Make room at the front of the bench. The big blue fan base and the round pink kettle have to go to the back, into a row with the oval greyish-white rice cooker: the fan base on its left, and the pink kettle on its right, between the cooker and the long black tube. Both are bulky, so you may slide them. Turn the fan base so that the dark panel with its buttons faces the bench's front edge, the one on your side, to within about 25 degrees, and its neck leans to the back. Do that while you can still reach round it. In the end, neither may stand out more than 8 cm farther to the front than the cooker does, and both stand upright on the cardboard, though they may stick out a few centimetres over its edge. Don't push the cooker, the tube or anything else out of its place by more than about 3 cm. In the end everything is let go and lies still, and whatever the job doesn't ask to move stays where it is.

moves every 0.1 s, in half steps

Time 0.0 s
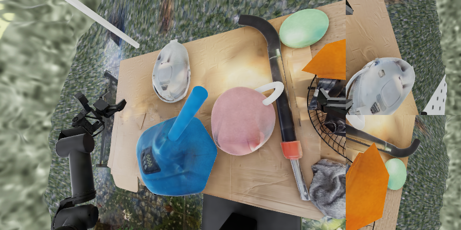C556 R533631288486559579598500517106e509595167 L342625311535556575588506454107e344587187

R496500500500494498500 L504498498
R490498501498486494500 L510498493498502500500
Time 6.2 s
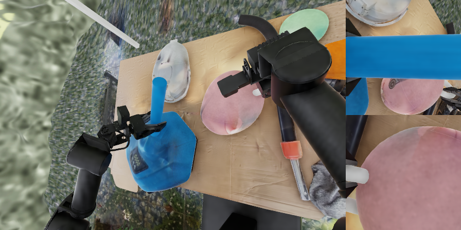C556 R488652296487599494471502596023e521575220 L395634277555575537557498418046e340583179

R468494534500548500490 L406492536502484502490
R472496536502548500490 L406490538504482502490
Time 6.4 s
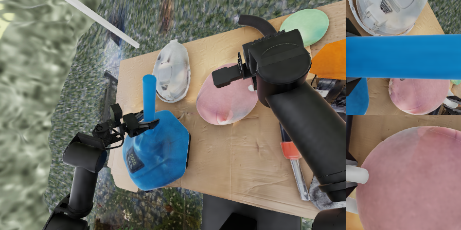C556 R486652298487599496484502599023e518576221 L388634280553575539561499421046e339583178

R474496536502548500490 L408488536504482500490
R478496535500548500490 L406488536504482500490
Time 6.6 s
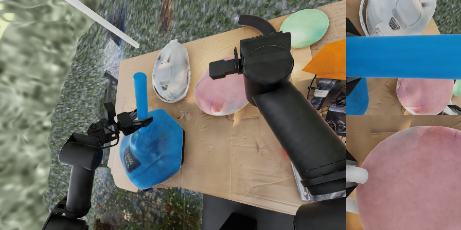C556 R484652301487599499502502600023e513577222 L379634283550575543566499425046e338582177

R482494533500542502490 L406488536504484500490
R488496531502536502490 L408488536504484500490
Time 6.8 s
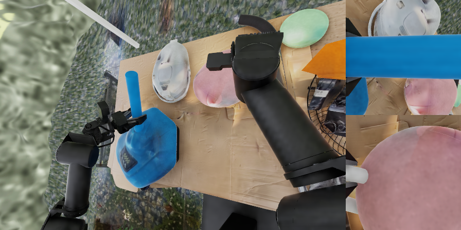C556 R482652305486599501521502598023e507576225 L368634286547575547572498430046e337581178

R497506520502524504490e491488515 L406486538504482502490
R503514512504514506490e504492508 L406484540504482502490
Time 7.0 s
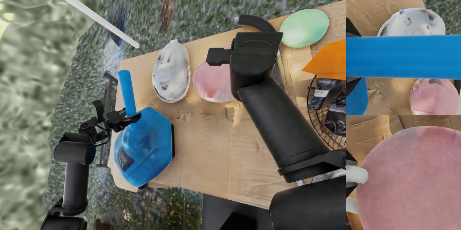C556 R481653307484599503529502596023e506575226 L359634289544575550576498435046e337581179

R512516503 L404480542504482502490
R512518497502502502490 L404478542506482502490
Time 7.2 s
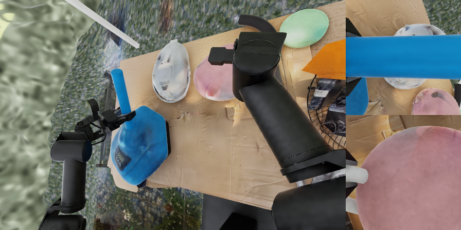C556 R482654308484599505530500595023e506575226 L350634292540575552581498441046e336581180

R508512496500500502518 L406478542506482500490
R504506496500500502518 L406478542506480500490
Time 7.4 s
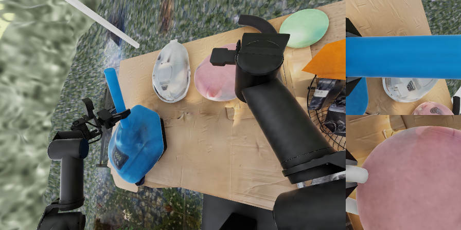C556 R482655308483598505530500595030e507575226 L340634295537575555585498447046e335580183

R504494498500500500516 L404476542506480502490
R504484496500500500505 L404476542506480502490
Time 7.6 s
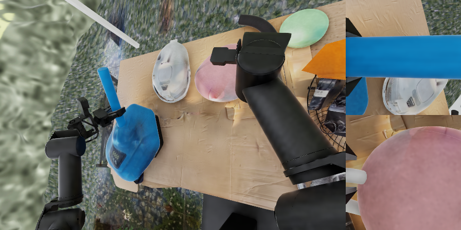C556 R483653308483598505530500595039e508575226 L331634297532575558588498453046e335580185

R506466496e534494498 L402474542506480502490
R510456493e542490497 L402472542506478502490
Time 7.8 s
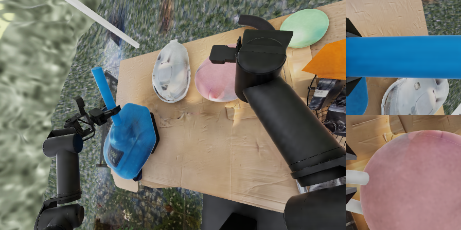C556 R483650307482598505531501595040e511575225 L322634300528575560592498460046e334579188

R518448493502498500505 L404470544508478502490
R515448485502498504505 L404470544508476502490
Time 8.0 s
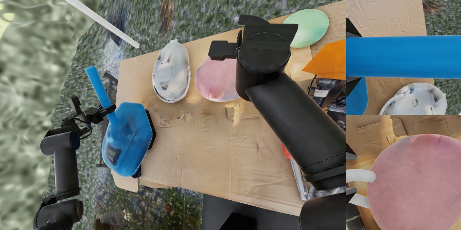C556 R485644306482598505530501595043e516574224 L313633303522575563595498468046e333578192

R524452459505498514524 L404468544508474502490
R534454438507500522521 L403466546508472502490
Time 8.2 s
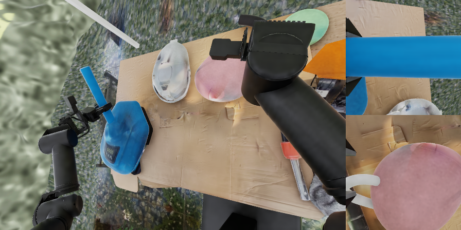C556 R485639304478597507529500596051e520575221 L306633305518574564597499475046e333578195

R540464431505502522529 L407464548508470502490
R532468436505500520518 L413462547508468502490
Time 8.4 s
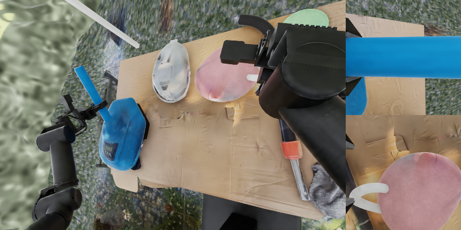C556 R490634296468594510530500595073e530577211 L295632309508574567599499489046e333576201

R521478455503500512516 L441472546504474502490
R516488469500500508508 L462484542502480502490
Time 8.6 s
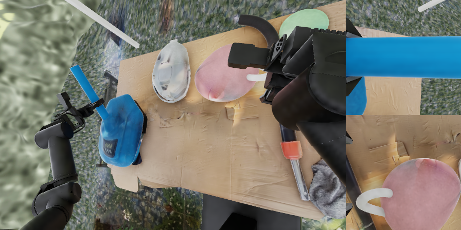C556 R492632292465593511530500595083e534578206 L289632312501574567600500498046e334575206

R503496484 L482496537502492500490
R504502494 L494502530500498500490
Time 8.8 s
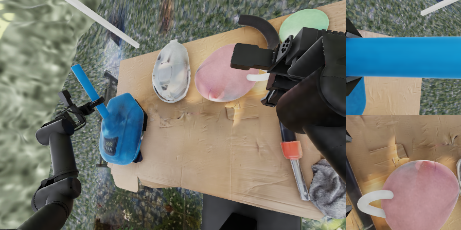C556 R493631291464593511530501595085e534578205 L288634314499575566600500501046e334574210

L498500526
L498496526502500500490
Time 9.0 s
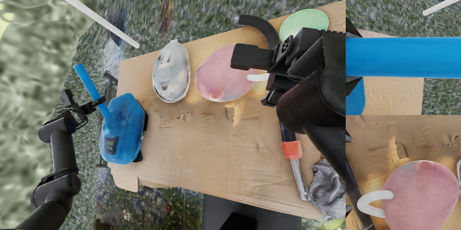C556 R493631291464592511530501595085e534578205 L288636315499576565600501501046e335573212

L497490520502502500530
L499482516504502500530
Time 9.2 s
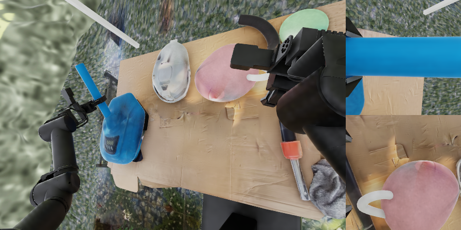C556 R493631291463592511530501595085e534578205 L288635317499576565600500501058e335572214

L499482512504500500525
L498494504502500500508
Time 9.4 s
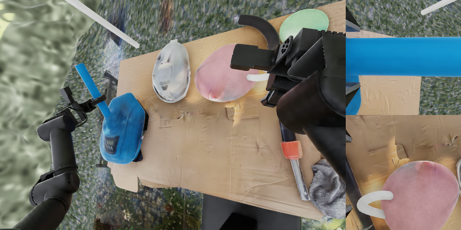C556 R493631291463592511530501595085e534578205 L288634318499575566600500500074e335572214

L498494502
L498496502
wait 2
L500488494
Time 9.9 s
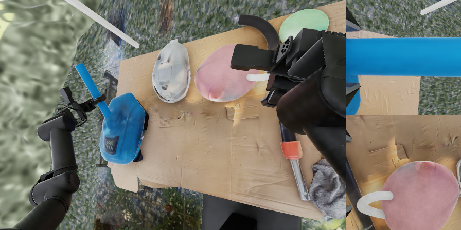C556 R493632291463592511530501595085e534578205 L288633318500575566600500500074e335572214

L499478484
L499474450498500500512
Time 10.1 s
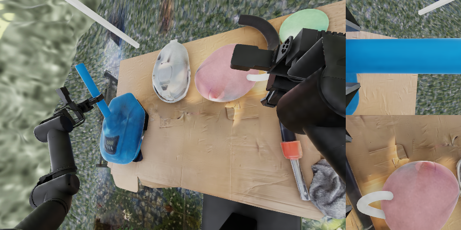C556 R493632291463592511530501595085e534578205 L288630317500574567600500500076e334573211

L502472426496500500512
L504492394492502500513
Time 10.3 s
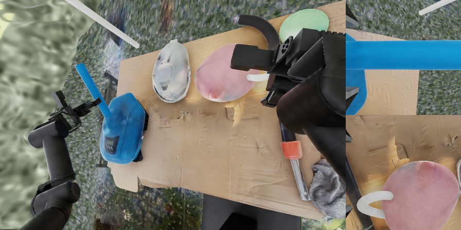C556 R493632291463592511530501595085e534578205 L289626309500574567600500499085e333575203

L510510371490502501507
L514526357488502501509
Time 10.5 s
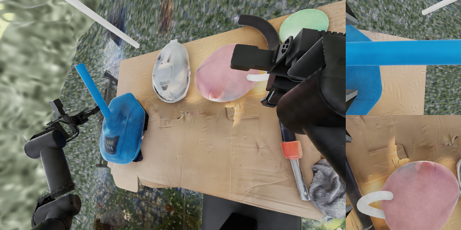C556 R493632291463592511530501595085e534578205 L289626301501575566600500498089e332577195

L515530355488504501507
L513528355488502501509
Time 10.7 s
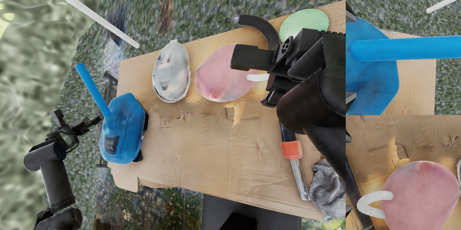C556 R493632291463592511530501595085e534578205 L292627284502577563600501496096e334579180

L513528355486502501506
L513530355488502499509
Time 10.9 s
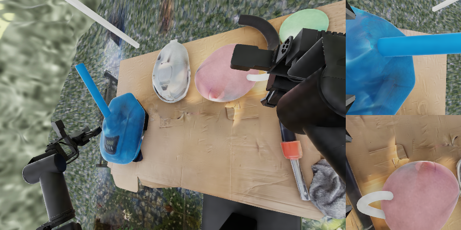C556 R493632291463592511530501595085e534578205 L293629274503579561600501495099e335579171

L511530355488502501507
L512542361492500500505
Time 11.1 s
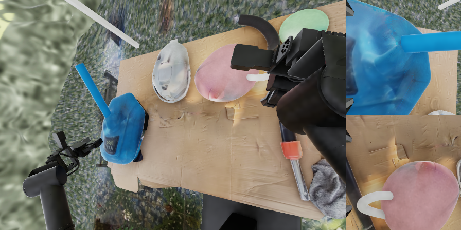C556 R493632291463592511530501595085e534578205 L295632258503581559600501494105e339577158

L512552367
L512562367
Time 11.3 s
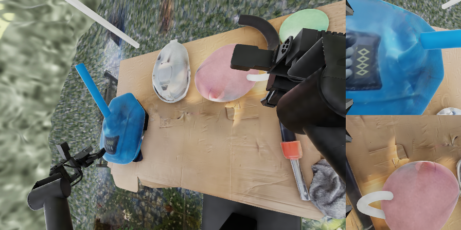C556 R493632291463592511530501595085e534578205 L296635249503581558600500493106e344577151

L510564369
L509570377
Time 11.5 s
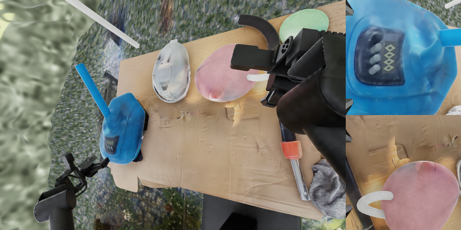C556 R493632291463592511530501595085e534578205 L297643234503581559600501493106e350575142

L509574383e533472444
L507582415e510480471
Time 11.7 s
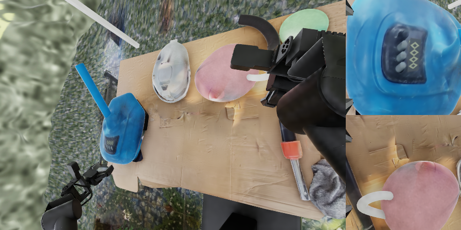C556 R493632291463592511530501595085e534578205 L298650225503581559600501494106e353573138

L505590442494500498500
L506590470
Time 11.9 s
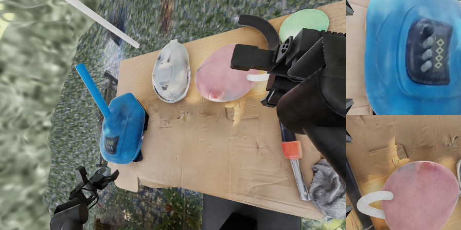C556 R493632291463592511530501595085e534578205 L298659219503582557600500494106e353573138

L501588488
L502564496
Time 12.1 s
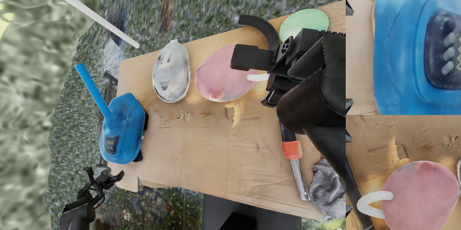C556 R493632291463592511530501595085e534578205 L298667218503582557600500494106e353575141

L502542500e481500515
L500518502e482492505
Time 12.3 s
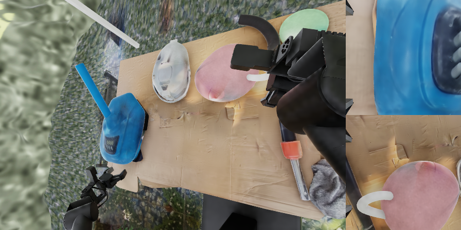C556 R493632291463592511530501595085e534578205 L298670219503582558600500495106e352576143

L502508494
L502504494
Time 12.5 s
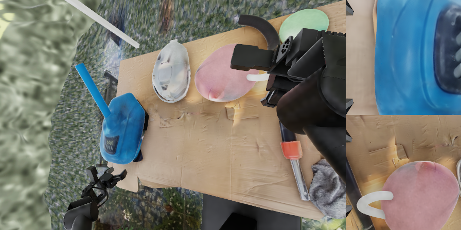C556 R493632291463592511530501595085e534578205 L298671219503582557600500494106e351575143

L502502496
L502502496
L502502496
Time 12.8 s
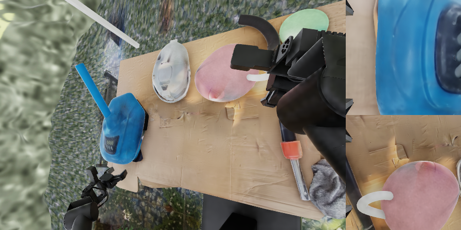C556 R493632291463592511530501595085e534578205 L298671219504582557600500494106e351575143

hold
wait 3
L502502508
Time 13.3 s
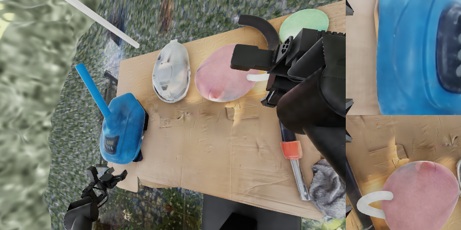C556 R493632291463592511530501595085e534578205 L298671218503582557600500494106e351575143

L505502518
L508500530
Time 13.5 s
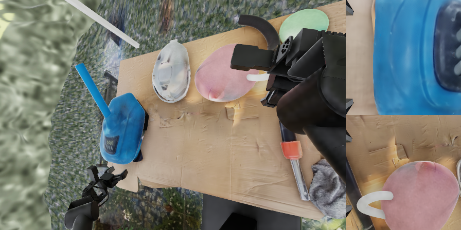C556 R493632291463592511530501595085e534578205 L299671220503582557600500494106e351576143

L508500538
L506496542e481498511
